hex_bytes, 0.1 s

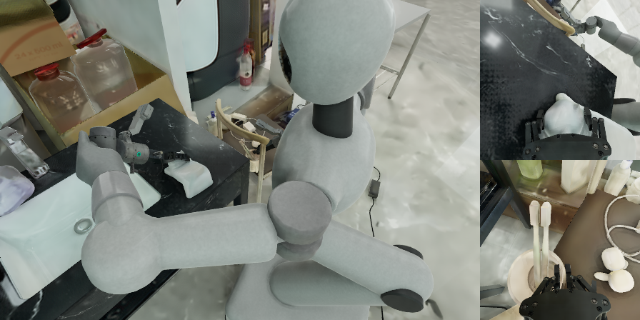R 81 1079 1027, -68 69 25, 34 -1 94, 9. L -198 688 615, 54 70 47, 84 -49 -23, 67. Camera 723, 0 75 67, 100 0 0

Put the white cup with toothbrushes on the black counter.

8908437807FA8067F7FF981F8297B781880C7E4348
